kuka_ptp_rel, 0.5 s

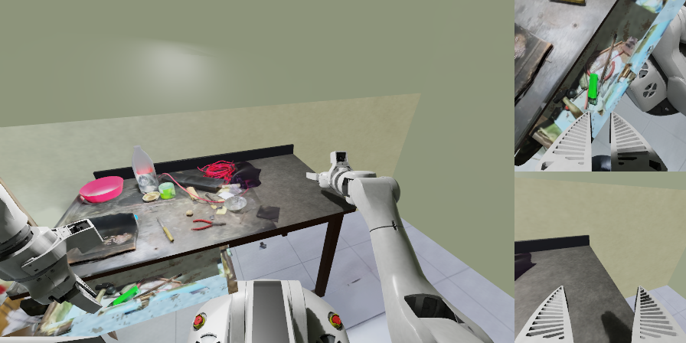R joints -67 0 1 -102 -1 -54 1, 515 -245 93, 91 -2 -42, -2 -100 1, 119. L joints 157 77 -69 -133 -42 79 -40, 42 422 27, 15 -5 -99, -62 -78 -5, 32. Base. Camera -239 23 527, 88 1 -48, 0 -100 -1

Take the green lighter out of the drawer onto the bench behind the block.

L: GRIP(33.5)
SET_base({forward 24.6, left -1.4, turn_left -2.85})
